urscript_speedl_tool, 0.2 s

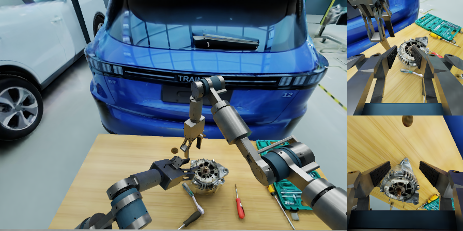R 96 670 463, 4 100 -2, 74 -2 67, 73. L 76 603 356, 55 63 55, 70 1 -71, 38. Base. Camera 818, 0 68 73, 100 -1 0

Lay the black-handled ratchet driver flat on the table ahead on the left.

speedl(in_tool([-0.005, -0.005, -0.046, 0.01, -0.02, -0.01]), a=5) # right
rq_move(50) # right
speedl(in_tool([0.000, 0.000, 0.000, 0.00, 0.00, 0.00]), a=5) # left
rq_move(149) # left
set_base([0.000, 0.000, 0.00])
